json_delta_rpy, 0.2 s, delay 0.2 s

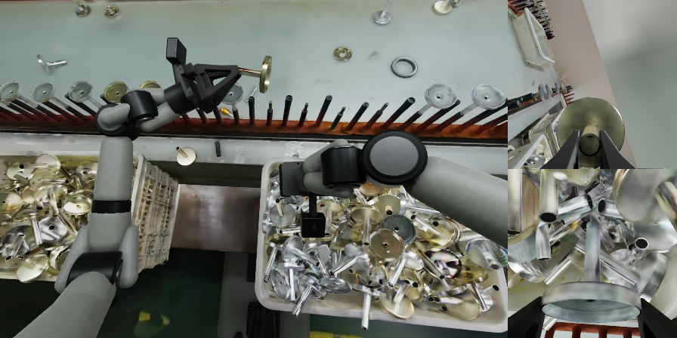R 413 -80 163, 13 0 -99, -7 100 0, 64. L 585 71 318, 39 -90 17, -31 5 95, 13. Base. Camera 290 -9 651, 30 8 -95, 7 -100 -7

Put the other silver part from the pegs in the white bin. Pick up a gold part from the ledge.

{"right": {"position": {"x": 0.1, "y": 0.2, "z": -4.1}, "grip": 0.50}, "left": {"grip": 0.00}}
